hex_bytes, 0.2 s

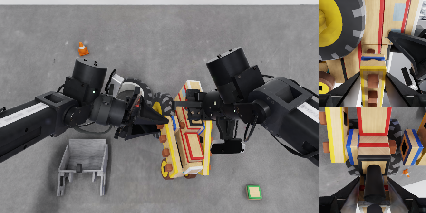R 79 536 322, -38 82 44, -93 -34 -17, 31. L 8 541 278, 94 32 -10, 33 -94 6, 31. Camera 716, 1 86 51, 100 -1 0

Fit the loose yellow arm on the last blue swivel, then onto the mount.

800800800800800800FFF8167CF82B800800800FFF
